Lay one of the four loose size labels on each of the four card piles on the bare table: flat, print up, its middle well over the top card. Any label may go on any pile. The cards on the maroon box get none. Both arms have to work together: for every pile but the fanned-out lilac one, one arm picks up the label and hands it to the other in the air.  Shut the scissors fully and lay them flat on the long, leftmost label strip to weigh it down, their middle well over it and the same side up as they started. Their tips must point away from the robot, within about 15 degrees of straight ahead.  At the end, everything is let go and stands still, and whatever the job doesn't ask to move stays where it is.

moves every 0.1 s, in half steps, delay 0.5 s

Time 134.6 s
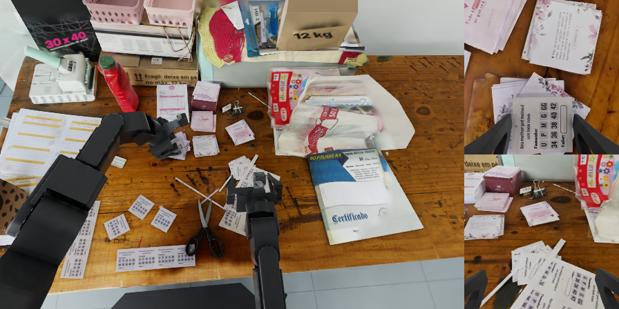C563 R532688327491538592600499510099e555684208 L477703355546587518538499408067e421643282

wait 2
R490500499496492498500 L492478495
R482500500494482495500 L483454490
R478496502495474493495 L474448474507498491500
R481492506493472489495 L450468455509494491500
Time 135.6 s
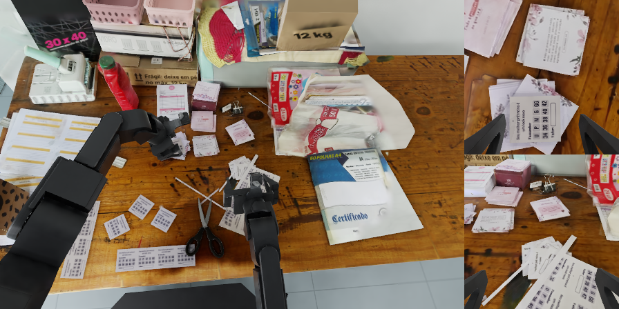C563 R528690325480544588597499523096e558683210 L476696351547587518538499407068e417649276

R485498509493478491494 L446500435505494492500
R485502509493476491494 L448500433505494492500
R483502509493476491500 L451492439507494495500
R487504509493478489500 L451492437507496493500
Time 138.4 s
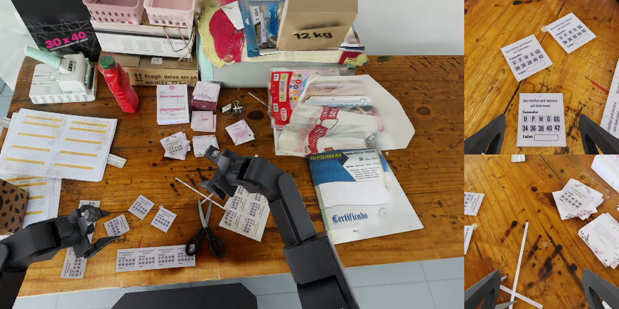C563 R502687326433569527539501592075e578667252 L441701291562570536549501413068e383669205

R510504505 L490506497
R508502505 L492504497
R506502503 L494502499
L494500499
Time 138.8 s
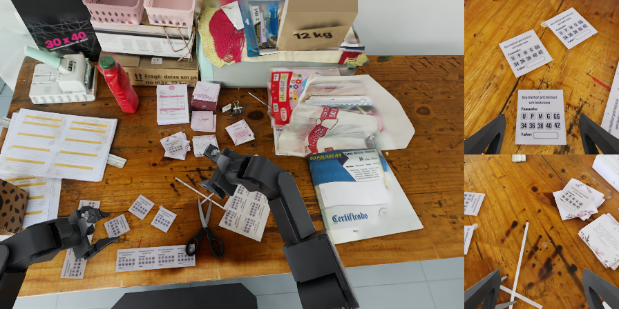C563 R501687326433570527539501592075e578667252 L441702291562570536550500413068e383669204

L496500500
hold
hold
hold
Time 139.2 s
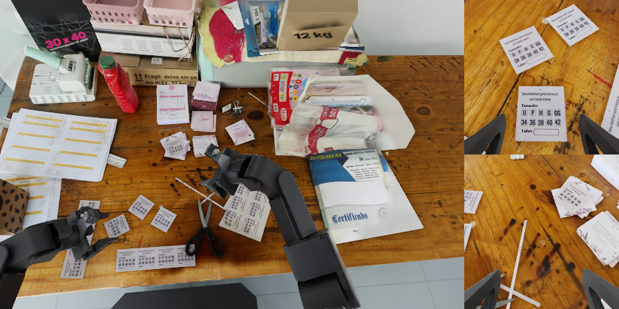C563 R502687327434570527539501592075e578666253 L440702291561571535550500414068e383669204

L498508500
L498516500498498500500
L498518500
L502516500
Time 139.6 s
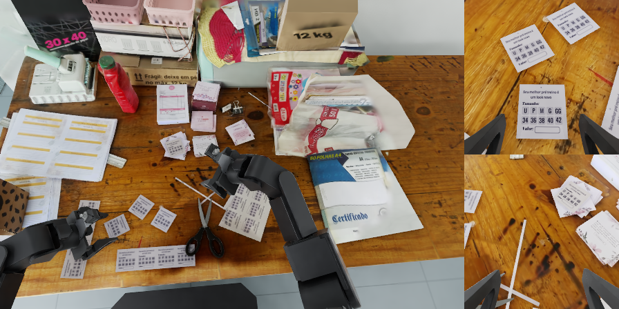C563 R503687327434570527539501592075e578666253 L440702291561571536550500414068e383669204

L506512501
L506510501
L506510501498500498496
L506514499
L508514499498500498474
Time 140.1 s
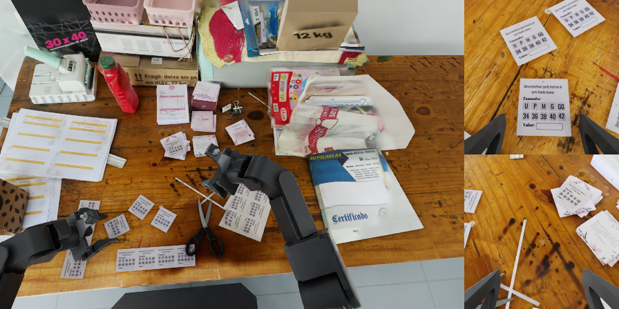C563 R503687327434570527539501592075e578666253 L438705291560572536551500414068e383669204

L508514501498500498476
L506514501498498500488
L506512501496498500493
L504510500496498500493
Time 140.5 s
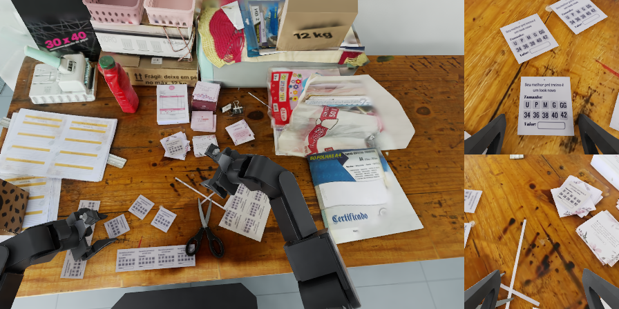C563 R503687327434570527539501592075e578666253 L439705291561570536550500413059e383669204

L506504501496498500492
L508480503
L510456505
L530448527502510498490
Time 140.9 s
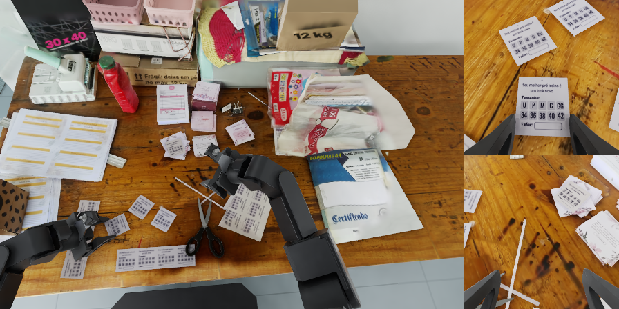C563 R503687327434570527539501592075e578666253 L439705291562570536550501413049e383669204

L548446548508520499490
L549456557508520497490
L550474553502518496490
L560488547498520496490
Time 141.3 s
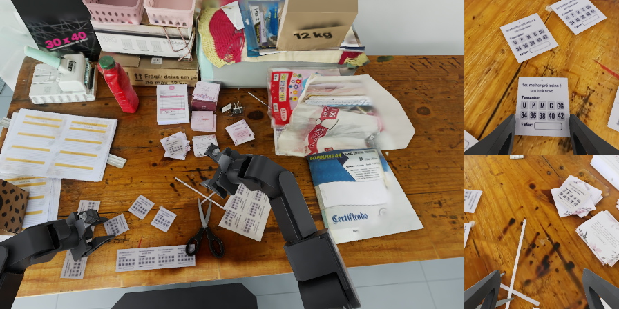C563 R503687327434570527539501592075e578666253 L438704291560572533552496414049e382669207

L573484559501522494490
L552480545501514494490
R490500501500492500500 L549484540498514496490
R480500500500484500500 L554490543498520498490
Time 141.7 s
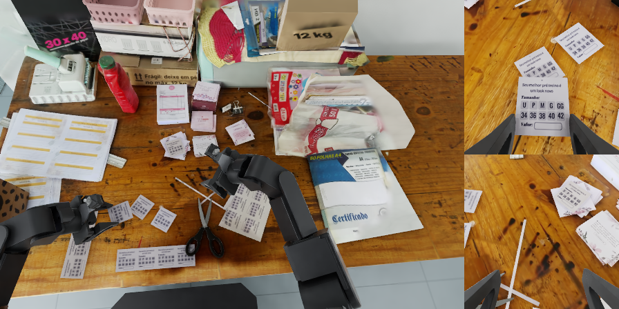C563 R503687327434570527539501592075e578666253 L443697299562572530542501409049e382668218

R475498508500484500500 L571480561500522496490
R481494508502490502500 L554476547503514494490
R471496505500486502500 L549484538500516496490
R460500500500478502500 L553492539498520498490
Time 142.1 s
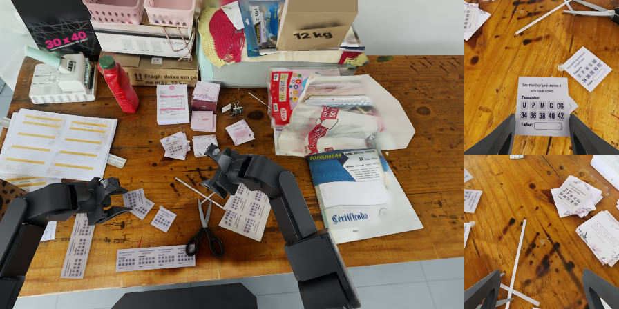C563 R502688326434571525537501593075e578666254 L450695307566572523532500405049e386667232

R453494508500476502500 L569480562498522498490
R459492506500486504500 L554476547502514498490
R447496503498478504500 L543488538500512500490
R440502499498466504500 L543496532498516500490
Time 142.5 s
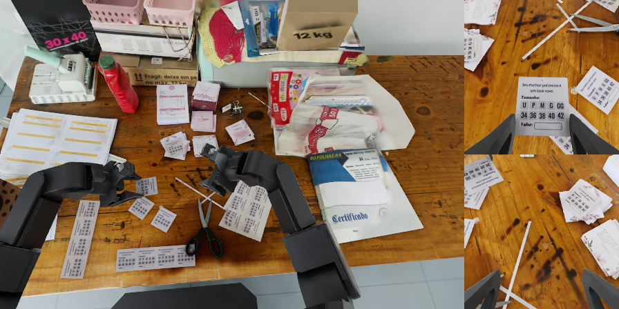C563 R500689327433572517525500597075e577663260 L459693316568572513519500402049e392663248

R445494509500478504500 L541492532498512500490
R449496510500488504500 L536478521502506496490e511470539
R452506500500486502500 L516494501e493480515
R448512495498488502500 L501506494499504506490
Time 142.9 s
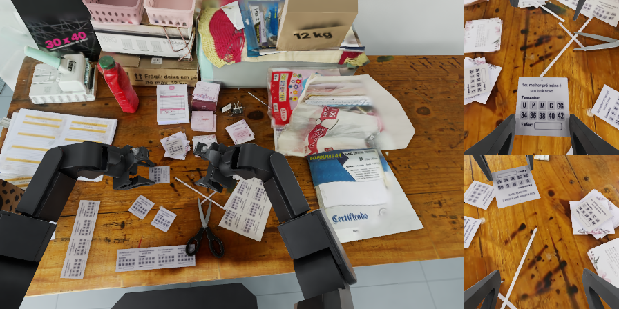C563 R495689327432572508512500599075e574660266 L466690324570571508510501401049e397658259

R448500499500492502500 L500496502
R460498500 L508492501
R464500499 L508492501
R464500497 L508492501
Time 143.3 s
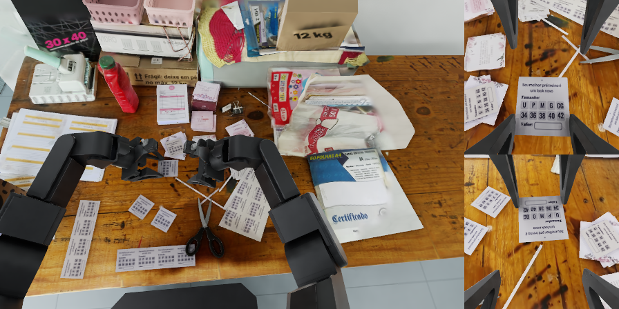C563 R488690328430572499499500600075e569657272 L472689328572570504506500400049e400655264

R464498497 L504494502e491486509
R464498497 L504496502e489484509
R464498497 L494500499
R468498497 L492500499
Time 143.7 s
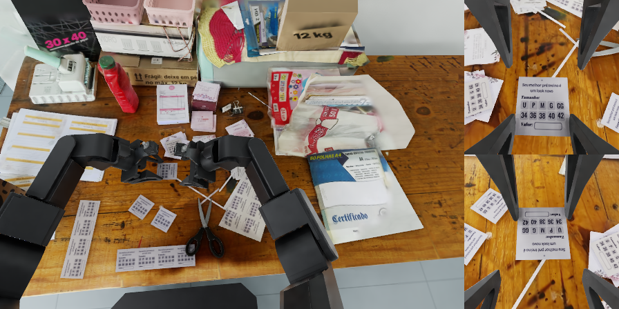C563 R483691328430572497496501600075e565658274 L471690328570571504506499400049e399654265

R474494498
R478494498
R480492498
R480492498
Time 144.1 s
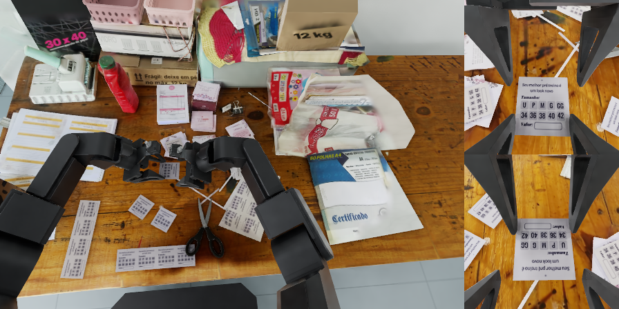C563 R480693328430572497496501600075e563658275 L471689328570571503505500400049e399652266

R480492498
R484492499
R492496499
hold
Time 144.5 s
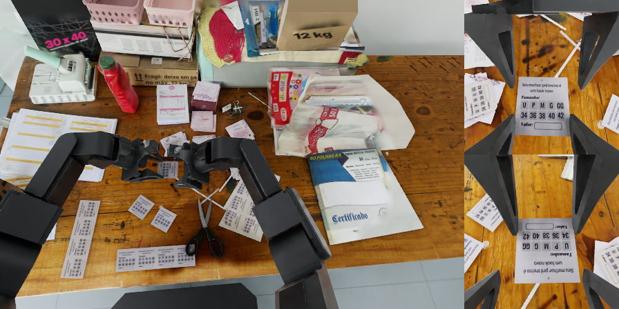C563 R479693328430572496496501600075e561659275 L471689328570571504506500400049e398652266

hold
R498496504
R497492506
R497492506500500502467
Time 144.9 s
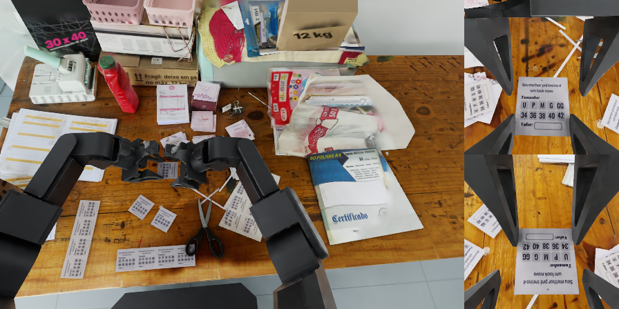C563 R477692328430571496495501600075e560658275 L471689328570571504505500400049e398652266

R498498502500500502467
R498502500498502502480
R500502498498502502493
R498502498498500502493
R500502498498500500493
L502500500500500500521
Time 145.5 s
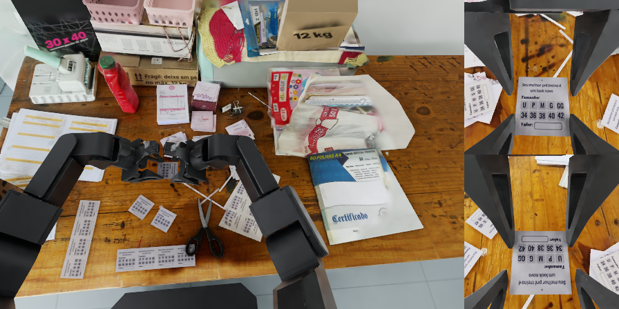C563 R477691329430571497495500600049e560658276 L471689328570571504506500400049e398652266

L502500500500500500521
L502500500500500500516
hold
hold
hold
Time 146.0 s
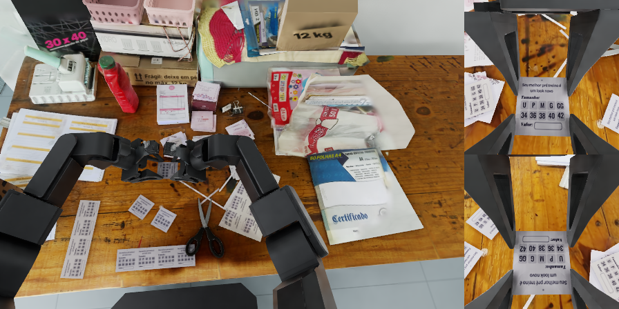C563 R477691329430571497495500600049e560658276 L471689328570571504506500400053e398652266

hold
R527502512500504500490 L478500494500498500500
R554504525500508500490 L455498488500494500500
R552506525500508498490 L455502490500494500500
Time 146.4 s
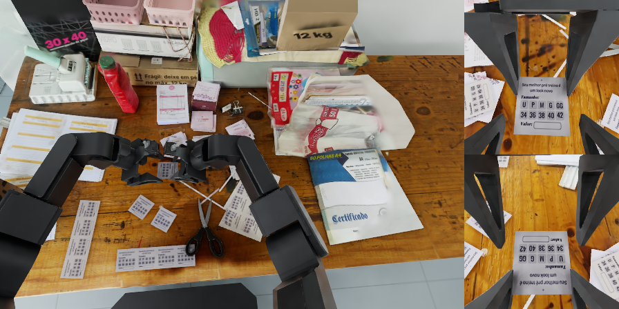C563 R477691329430571496495501600049e561658276 L471689328570571504506500400068e397652265

R562512546500518496490 L467512487500486502500
R559514563502522496490 L485506487500478500500
R564512574502526496490 L490502475500478496500
R553506555500518496490 L483504482500484498500
R556508551500518496490 L485500485502484498500
R559512561502522496490 L487498487502478500500e482520456
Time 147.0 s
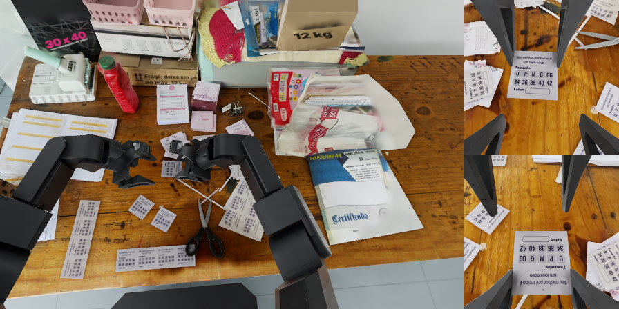C563 R482692331428569498499502600049e562657276 L465690327569572508511500401068e393653261

R568514572500526496490 L486504475502476500500e483526444
R558506553500518496490 L488508477500486500500
R558506551501518494490 L486506477502480500500
R559512557501520494490 L480506478502466502500
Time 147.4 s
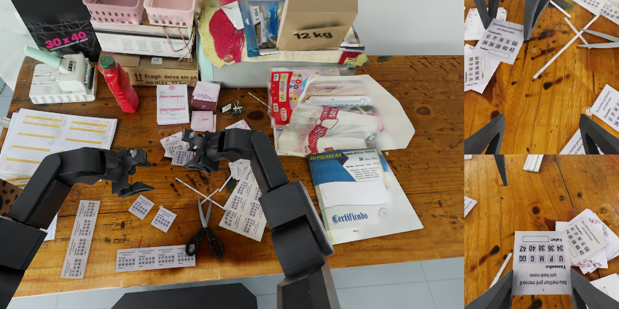C563 R487694341428569507511502599049e563655278 L464690324569571516524499403068e390658253

R550508543500516496490 L479508460502464500500
R536500523500508496490 L484514454502464500500
R523500508 L481506462502462500500
R524500506 L487500465502464498500
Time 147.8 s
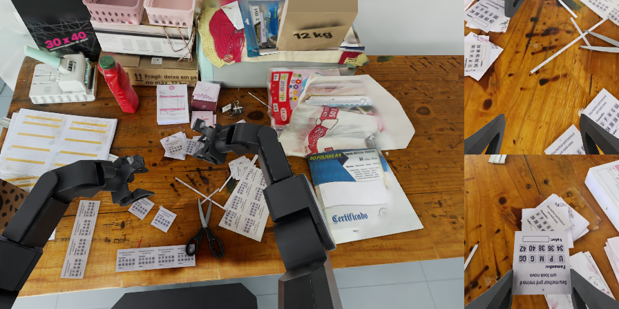C563 R494696351430569515523501597049e564652280 L462692321565571527539499408068e389663243

R521498508 L493502465504464498500
R521498508 L499502464502464496500
R520498506 L501504466503466494500
R514498505 L498506476502468496500
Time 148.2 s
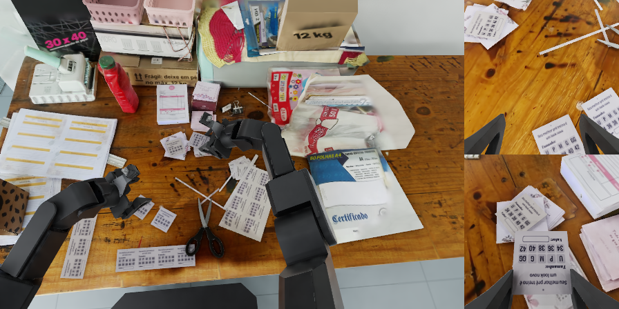C563 R497697356431570519529502596049e564650282 L457695314554572543563500422068e390670228

R504496504 L499504486500480496500
R500496502 L503506494500492496500
L496510502
L494518499
